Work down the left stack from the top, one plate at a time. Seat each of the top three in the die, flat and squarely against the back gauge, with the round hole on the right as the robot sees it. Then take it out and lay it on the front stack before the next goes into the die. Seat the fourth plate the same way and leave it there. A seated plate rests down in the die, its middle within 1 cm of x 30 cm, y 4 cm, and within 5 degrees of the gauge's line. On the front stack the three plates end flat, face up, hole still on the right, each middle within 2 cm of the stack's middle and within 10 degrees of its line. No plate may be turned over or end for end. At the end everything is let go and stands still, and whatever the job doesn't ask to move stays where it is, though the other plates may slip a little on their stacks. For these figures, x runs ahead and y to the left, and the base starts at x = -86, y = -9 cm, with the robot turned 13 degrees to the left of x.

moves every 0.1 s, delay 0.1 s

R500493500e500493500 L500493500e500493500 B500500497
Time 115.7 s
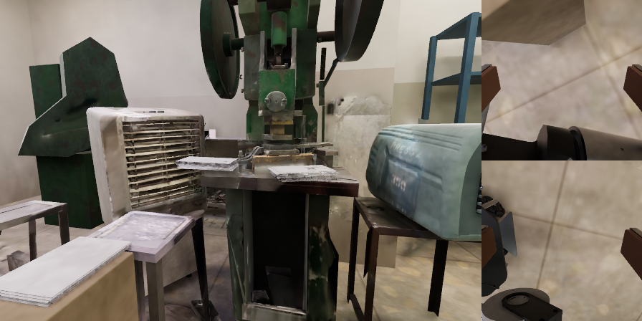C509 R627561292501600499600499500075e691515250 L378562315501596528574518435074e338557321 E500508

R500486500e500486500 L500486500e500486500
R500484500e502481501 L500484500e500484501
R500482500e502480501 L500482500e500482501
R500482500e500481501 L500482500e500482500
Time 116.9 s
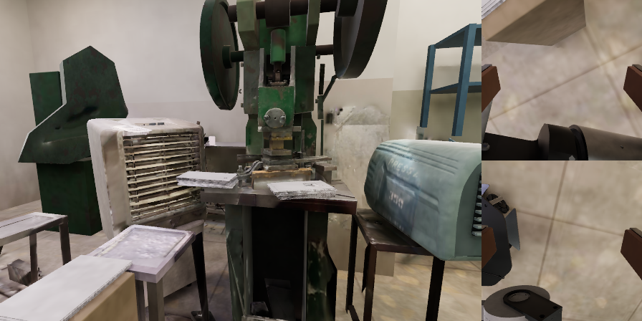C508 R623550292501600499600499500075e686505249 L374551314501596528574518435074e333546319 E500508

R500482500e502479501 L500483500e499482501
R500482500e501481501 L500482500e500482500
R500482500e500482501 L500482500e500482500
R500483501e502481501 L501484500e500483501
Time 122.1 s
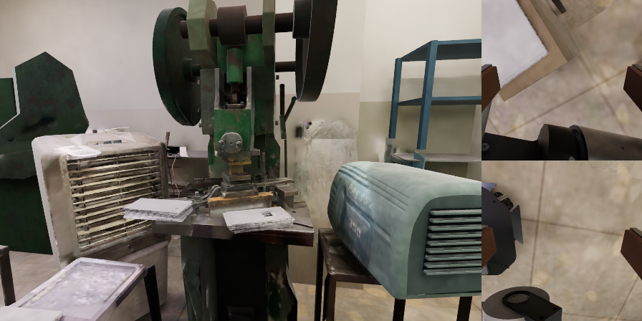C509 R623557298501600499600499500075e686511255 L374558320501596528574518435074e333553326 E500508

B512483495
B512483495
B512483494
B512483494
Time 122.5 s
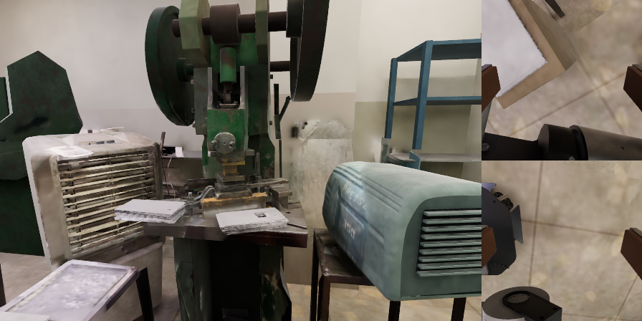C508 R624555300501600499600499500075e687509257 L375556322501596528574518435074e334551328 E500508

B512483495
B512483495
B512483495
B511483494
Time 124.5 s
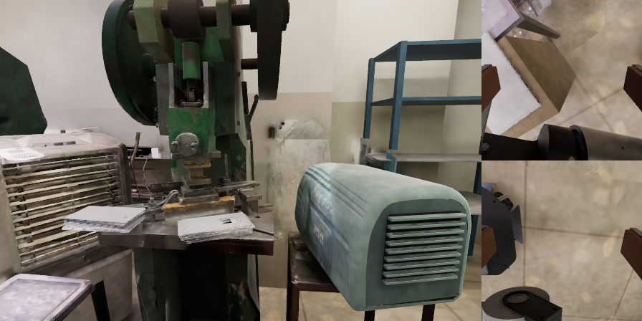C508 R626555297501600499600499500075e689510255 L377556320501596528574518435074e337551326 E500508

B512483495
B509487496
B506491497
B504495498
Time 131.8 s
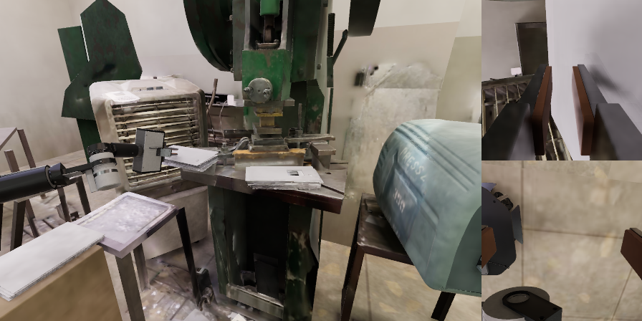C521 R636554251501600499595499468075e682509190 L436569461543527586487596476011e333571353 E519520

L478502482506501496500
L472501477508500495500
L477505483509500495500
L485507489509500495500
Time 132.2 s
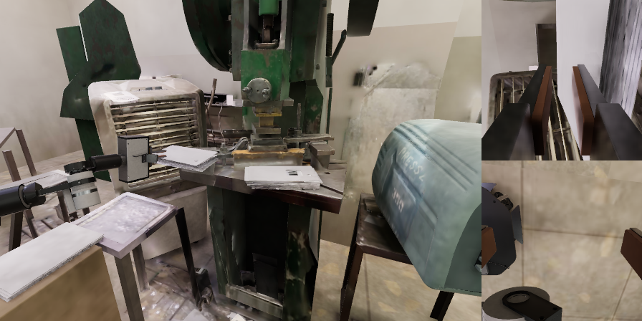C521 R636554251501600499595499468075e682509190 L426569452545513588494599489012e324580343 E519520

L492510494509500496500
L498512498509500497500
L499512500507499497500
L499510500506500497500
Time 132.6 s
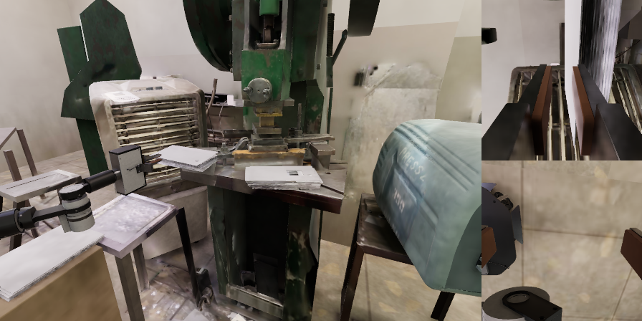C521 R636554251501600499595499468075e682509190 L424572451545499589499600501012e321589338 E519520

L500506500503500498500
L500503500
hold
hold
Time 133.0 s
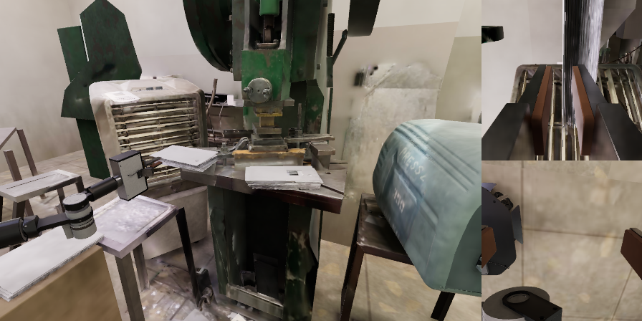C521 R636554251501600499595499468075e682509190 L424575451545495589502600505012e322594338 E519520

hold
L503499505
L506498511
L506498512
L506498512
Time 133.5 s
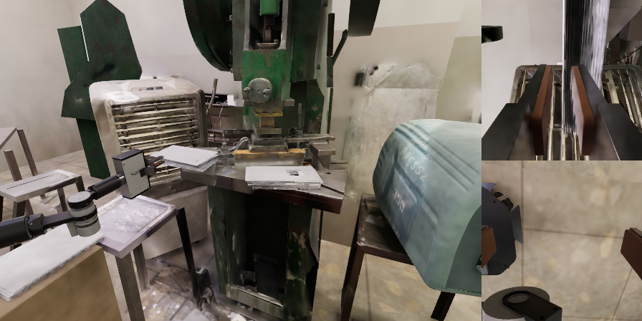C521 R636554251501600499595499468075e682509190 L426574454545495589502600505012e324594340 E519520

L505499509
L503499505
L501499502500500501488
L500499500500500501488
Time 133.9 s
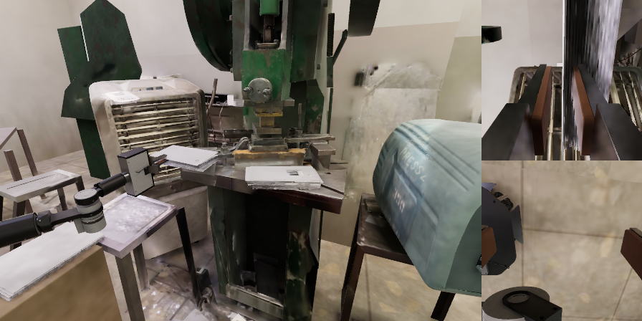C521 R636554251501600499595499468075e682509190 L428574457545495589502600505006e326595342 E519520

hold
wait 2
L500488499499500500499
L499477498498500501499
L499472498498500501499
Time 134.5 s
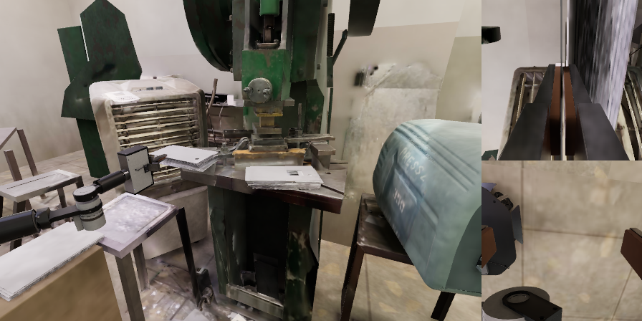C521 R636554251501600499595499468075e682509190 L428571457545497589501600503001e326592343 E519520

L499471498497500500499
L499483499
L499494500
hold
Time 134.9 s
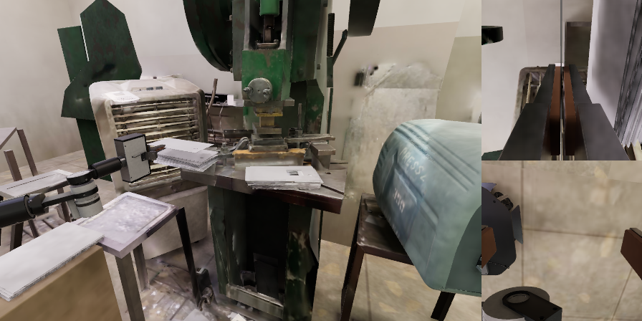C521 R636554251501600499595499468075e682509190 L427563456545499589500600500001e326584345 E519520

hold
L507497501500498500499
L515494502500496500499
L532489503500494500499
L544485505500492500499
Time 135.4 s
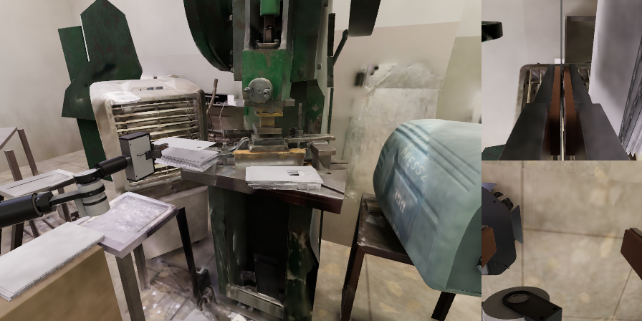C521 R636554251501600499595499468075e682509190 L433561458538500593500600500001e334584351 E519520

L552485502501491500499
L554489499501490500499
L557494496500491500499
L557497494500491500499
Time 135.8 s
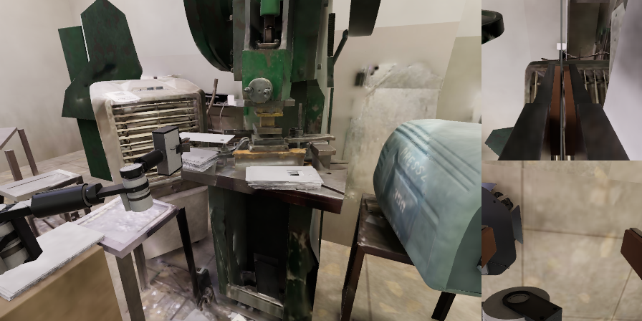C521 R636554251501600499595499468075e682509190 L453557458524500597500600500001e356581366 E519520

L556498492500491500499
L556499491500491500499
L556500492500491500499
L556500492500491500499
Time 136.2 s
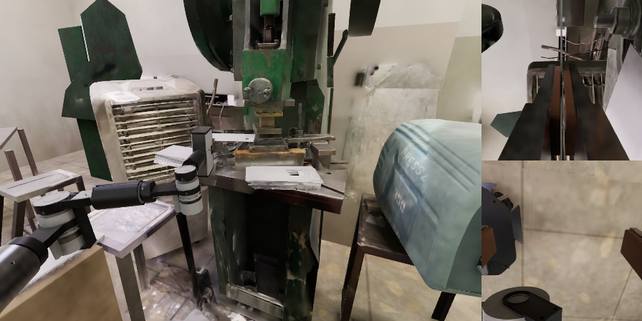C521 R636554251501600499595499468075e682509190 L476557456508500600500600500001e388578374 E519520

L556501497501492500499
L556501502501493500499
L544501510500496500499
L533501517
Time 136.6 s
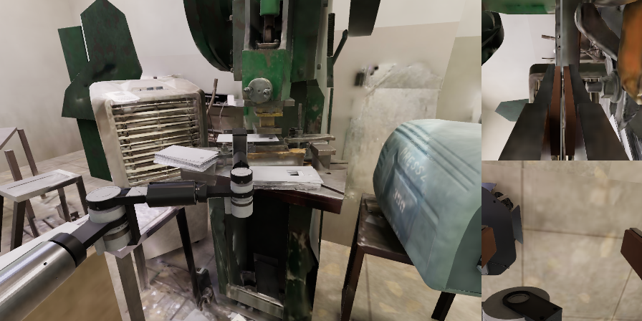C521 R636554251501600499595499468075e682509190 L500558456497500600500600500001e419574373 E519520

L517502517
L505502515
L501500509
hold
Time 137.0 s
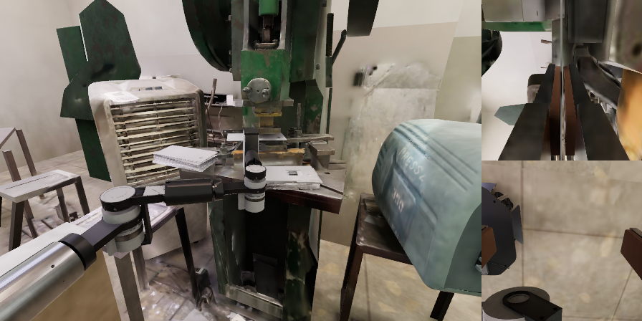C521 R636554251501600499595499468075e682509190 L506559463496500600500600500001e428573370 E519520

hold
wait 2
L500501505
L500502510
L500501508
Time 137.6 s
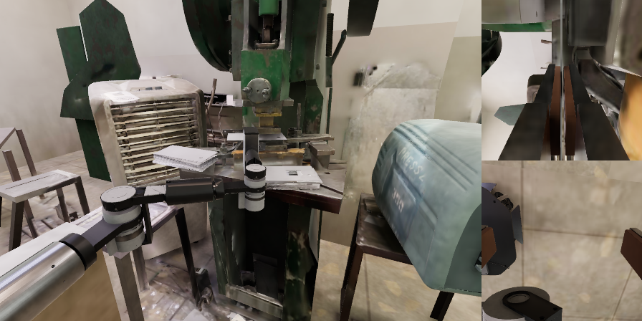C521 R636554251501600499595499468075e682509190 L506559466496499600500600501001e428573370 E519520

L499500504
L499500502500499500514
L500500501500499500511
hold
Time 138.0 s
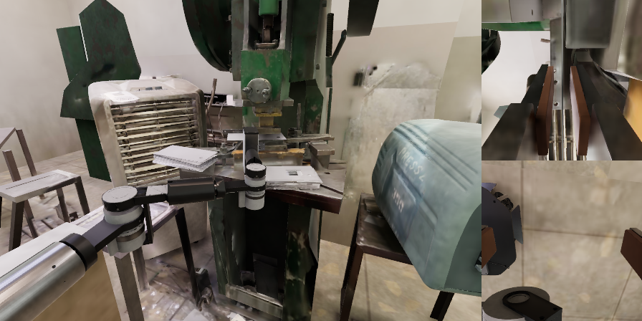C521 R636554251501600499595499468075e682509190 L506560467495499600500600501013e429573370 E519520

hold
hold
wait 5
L500500500500500500488
L500500500500500500488
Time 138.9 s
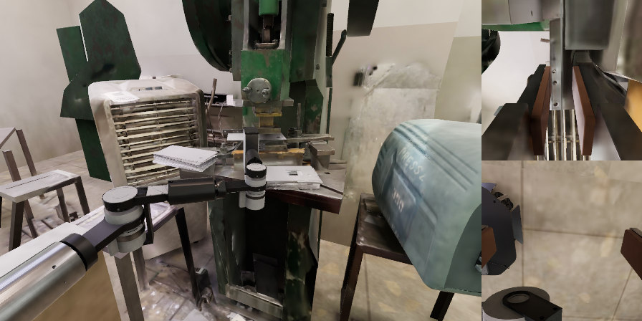C521 R636554251501600499595499468075e682509190 L506560467495499600500600501001e429573370 E519520

hold
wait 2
L500496492
L501493484
L503494472
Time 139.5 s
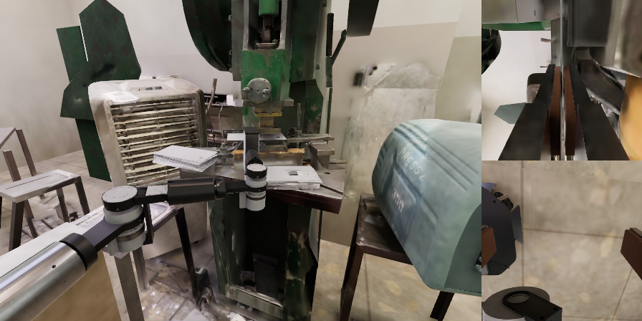C521 R636554251501600499595499468075e682509190 L506558463495500600500600500001e429572370 E519520

L505496462
L512497454
L518497448
L524498447500502499499
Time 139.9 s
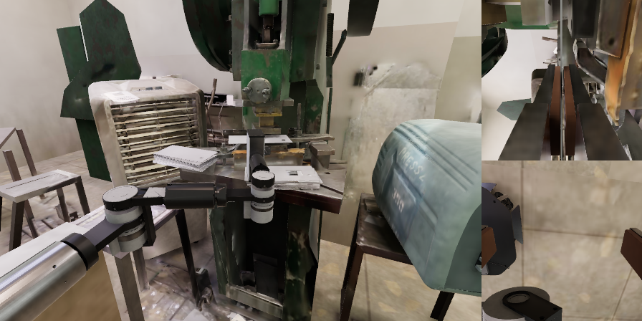C521 R636554251501600499595499468075e682509190 L510557443495500600500600500001e432572368 E519520

L528500448
L528512454
L526523459501501501499
L519535472502501501499
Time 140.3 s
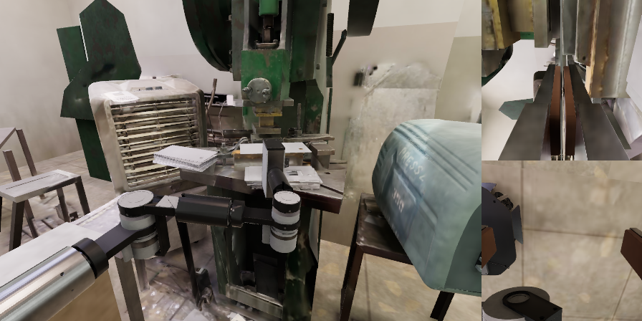C521 R636554251501600499595499468075e682509190 L520561424496499600500600501001e441574365 E519520

L513544484502501500499
L507535492
L504524496501500501499
L502511498
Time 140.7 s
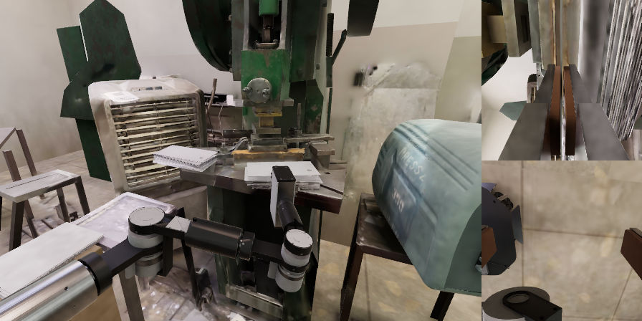C521 R636554251501600499595499468075e682509190 L526578418497496600499600504001e446583361 E519520

L501502499
hold
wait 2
L500505501
L501510501
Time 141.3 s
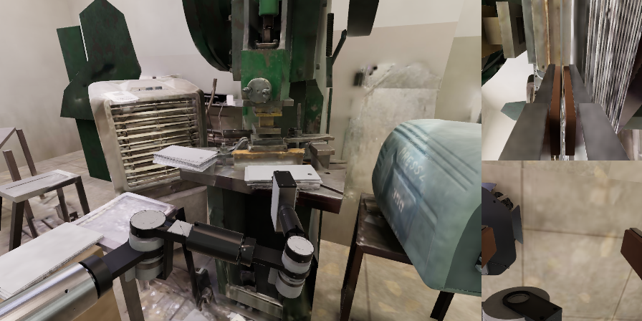C521 R636554251501600499595499468075e682509190 L526579418497496600499600504001e446584361 E519520

L500506500500501500514
L500501500500501500511
hold
hold
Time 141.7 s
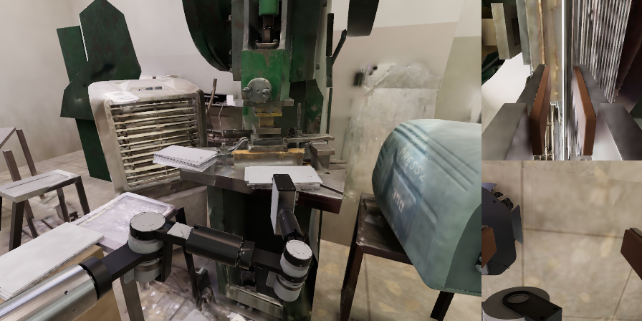C521 R636554251501600499595499468075e682509190 L526581418498496600499600504012e446585361 E519520

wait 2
L500500494
L500500488
L500499487
L500498488
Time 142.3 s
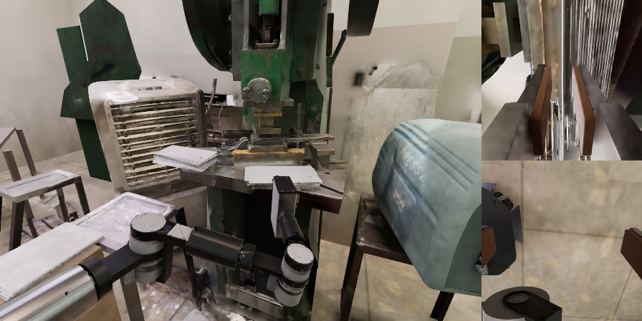C521 R636554251501600499595499468075e682509190 L526581414498496600499600504012e446585360 E519520

L500494494
L500489500
L500493507
L501498512
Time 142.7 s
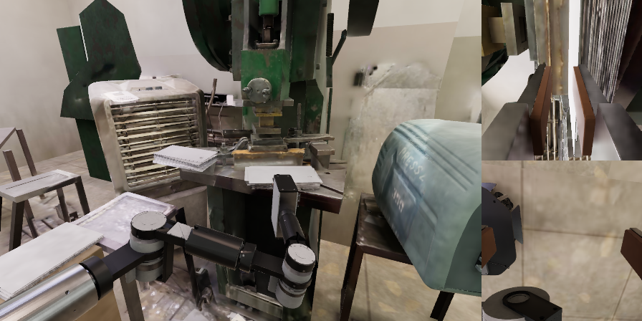C521 R636554251501600499595499468075e682509190 L526578413498496600499600504012e447584360 E519520

L500499513
L500499512
L500499507
L499499502
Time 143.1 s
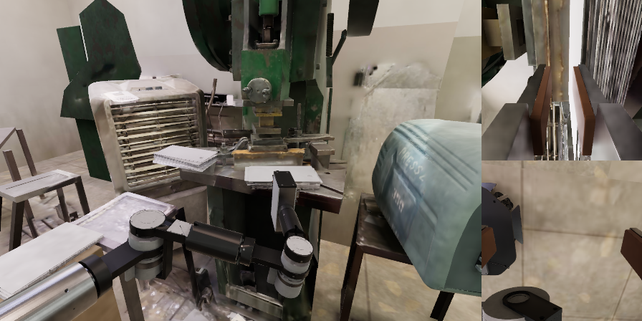C521 R636554251501600499595499468075e682509190 L526578418498496600499600504012e446584361 E519520

hold
hold
hold
L500500496
L500501492
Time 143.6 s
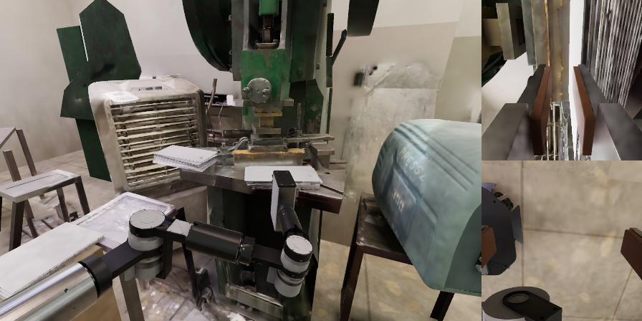C521 R636554251501600499595499468075e682509190 L526578417498496600499600504012e446583361 E519520

L499494492
L497487494
L486488506499502500500
L475490516497504500500
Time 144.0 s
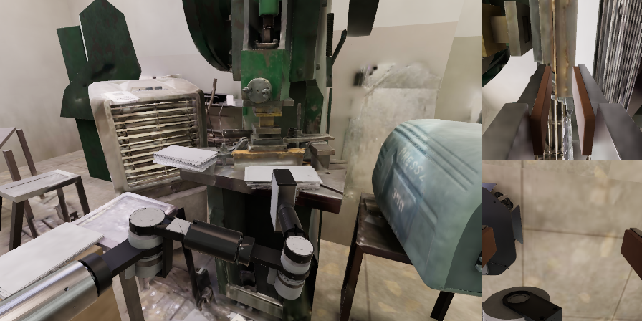C521 R636554251501600499595499468075e682509190 L523575416500497600499600503012e440582364 E519520

L462489525496506501500
L453489532495507502500
L449489534495507501500
L449488534495507501500
